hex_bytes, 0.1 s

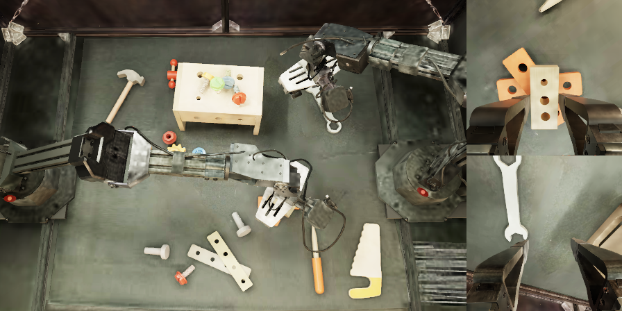R 172 844 433, -1 100 0, -89 -1 -45, 54. L 109 896 165, 11 99 -8, -57 0 -82, 30. Camera 932, 0 95 30, 100 0 0

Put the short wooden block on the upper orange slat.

8008008008008008000007FC803829800800800FFF
